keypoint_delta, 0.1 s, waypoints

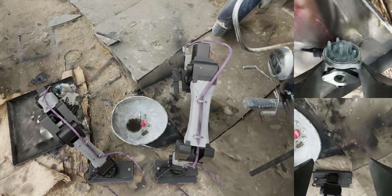R 156 657 389, -2 90 43, 100 0 5, 87. L -460 920 366, 7 99 15, 92 0 -39, 53. Camera 954, -2 88 48, 100 2 0

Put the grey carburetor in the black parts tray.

R500500500 L499504500465499516539499485
